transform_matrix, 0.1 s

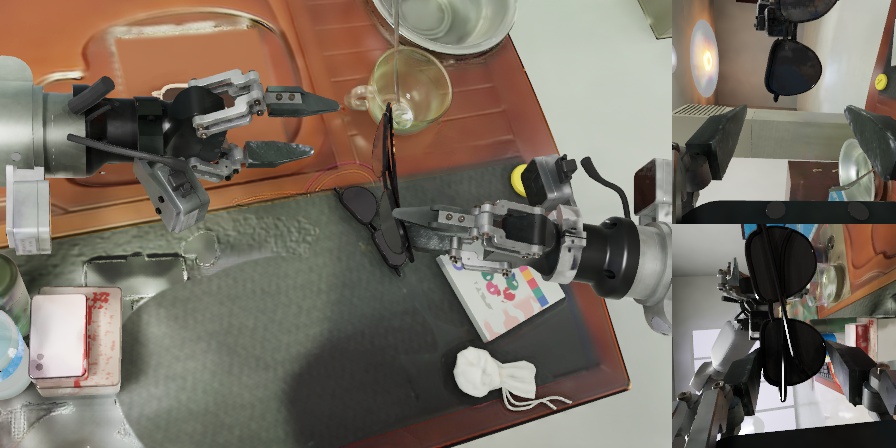R 344 -24 304, 22 96 -16, 6 -18 -98, 53. L 426 41 309, 6 -100 -5, -7 4 -100, 73. Camera 154 207 857, 31 -29 -91, -10 -96 27
right matrix: 0.974 0.061 0.218 0.344 -0.204 -0.181 0.962 -0.024 0.098 -0.982 -0.164 0.304; gripper: 0.053
left matrix: -0.995 -0.073 0.064 0.426 -0.067 0.041 -0.997 0.041 0.070 -0.996 -0.046 0.309; gripper: 0.073

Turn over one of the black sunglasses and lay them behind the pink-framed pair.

right matrix: 0.965 0.011 0.264 0.348 -0.261 -0.103 0.960 -0.028 0.037 -0.995 -0.097 0.322; gripper: 0.011
left matrix: -1.000 -0.009 -0.017 0.415 0.017 -0.019 -1.000 0.037 0.009 -1.000 0.019 0.321; gripper: 0.074
